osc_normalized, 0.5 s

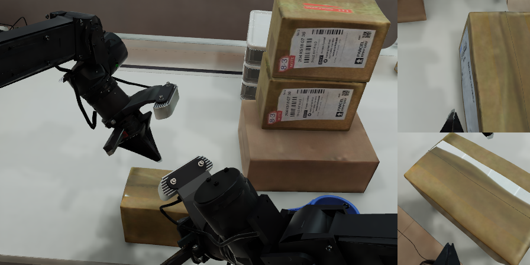R 224 30 111, 56 51 -65, 67 -74 0, 0. L 363 93 110, -21 -61 -76, -98 14 15, 0. Camera -117 10 623, 73 1 -69, 5 -100 3

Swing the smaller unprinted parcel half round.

[0.146, 0.067, -0.093, 0.014, -0.034, 0.038, 1.00, -0.182, -0.082, -0.118, -0.026, 0.044, 0.001, 1.00]
